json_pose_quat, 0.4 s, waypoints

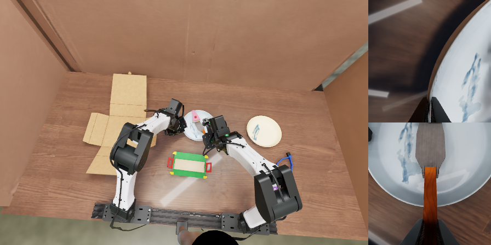R 362 -83 82, 40 19 -90, 44 -90 0, 11. L 418 47 23, 17 -39 -90, 36 -83 43, 4. Camera 17 28 932, 44 2 -90, 8 -100 2
{"right": {"position": [0.362, -0.083, 0.082], "rotation": [0.051, -0.949, -0.220, -0.222], "gripper": 0.011}, "left": {"position": [0.418, 0.047, 0.023], "rotation": [0.214, 0.955, 0.198, 0.046], "gripper": 0.004}}

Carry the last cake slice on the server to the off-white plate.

{"right": {"position": [0.365, -0.081, 0.061], "rotation": [0.053, -0.949, -0.217, -0.221], "gripper": 0.000}, "left": {"rotation": [0.215, 0.955, 0.199, 0.046], "gripper": 0.000}}
